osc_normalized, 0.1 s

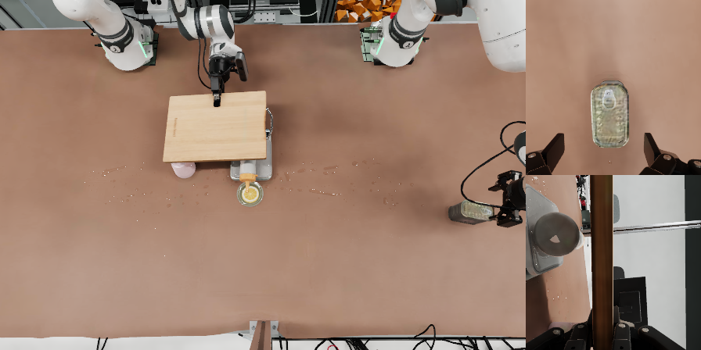R 299 -145 141, 100 0 3, -3 -7 100, 17. L 644 678 149, 0 1 -100, 97 -23 -1, 84. Camera 853 25 1063, -32 -2 -95, 0 100 -2

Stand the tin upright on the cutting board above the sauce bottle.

[0.000, 0.000, 0.000, 0.000, 0.000, 0.000, 0.98, -0.002, 0.000, 0.000, 0.000, 0.000, 0.000, -0.99]
